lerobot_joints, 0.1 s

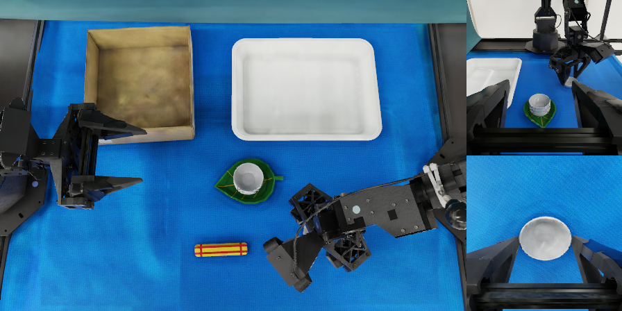R joints 15 8 33 1 49 -25, -85 -155 29, 0 0 -100, 77 63 0, 57. L joints 0 -31 77 0 -46 0, 1 150 218, 1 -100 0, -100 -1 0, 67. Camera -167 5 798, 28 0 -96, 2 -100 0
{"right_j1.pos": 14.9, "right_j2.pos": 7.6, "right_j3.pos": 33.4, "right_j4.pos": 1.2, "right_j5.pos": 49.5, "right_j6.pos": -25.4, "right_grip.pos": 81, "left_j1.pos": 0.3, "left_j2.pos": -30.6, "left_j3.pos": 76.6, "left_j4.pos": -0.2, "left_j5.pos": -46.4, "left_j6.pos": 0.0, "left_grip.pos": 96}

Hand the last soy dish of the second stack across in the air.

{"right_j1.pos": 14.9, "right_j2.pos": 7.6, "right_j3.pos": 33.4, "right_j4.pos": 1.2, "right_j5.pos": 49.5, "right_j6.pos": -25.4, "right_grip.pos": 23, "left_j1.pos": 0.3, "left_j2.pos": -30.6, "left_j3.pos": 76.6, "left_j4.pos": -0.2, "left_j5.pos": -46.4, "left_j6.pos": 0.0, "left_grip.pos": 96}
